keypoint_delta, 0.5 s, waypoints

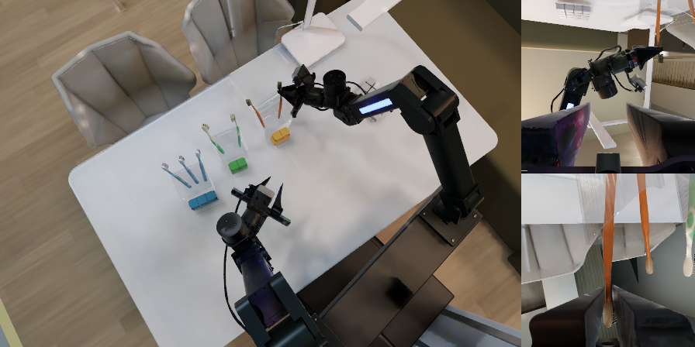R 67 862 455, -87 35 35, -43 -20 -88, 7. L 38 775 138, 50 22 84, -86 3 51, 35. Camera 1032, 0 98 21, 100 0 0

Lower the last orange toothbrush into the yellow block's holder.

R500518502498496497503499508 L500500500497499503504499498
